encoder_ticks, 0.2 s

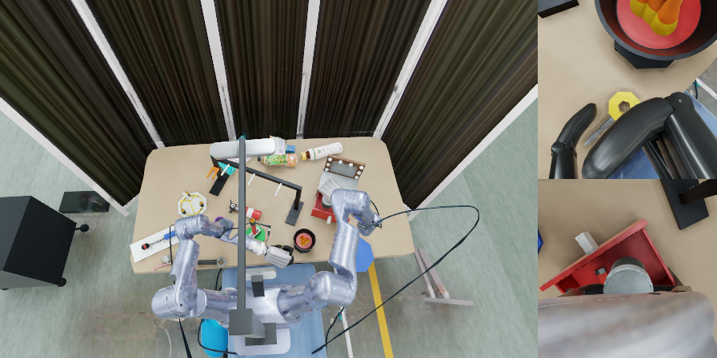R joints 80 -67 -57 -93 -59 74 2, 431 -328 124, 0 -2 -100, 81 59 -1, 52, tips -13 86 138, -25 124 153, -27 73 96, -43 81 86, -57 79 69. L joints -86 -106 11 -62 125 58 42, 225 -119 37, 27 -28 -92, -73 -68 -1, 57, tips 24 77 134, 44 124 147, 37 72 85, 53 78 76, 67 77 62. Camera -114 -38 1331, 48 -2 -88, -6 -100 -1
2962,1287,1399,988,1378,2885,2076,52,-13,86,138,-25,124,153,-27,73,96,-43,81,86,-57,79,69,1068,841,2172,1340,3468,2705,2523,57,24,77,134,44,124,147,37,72,85,53,78,76,67,77,62

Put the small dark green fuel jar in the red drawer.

2934,1249,1417,1019,1401,2886,2062,2,-13,85,138,-25,124,153,-27,73,96,-43,81,86,-57,79,69,1077,814,2179,1380,3472,2717,2513,54,24,77,134,44,124,147,37,72,85,53,78,76,67,77,62
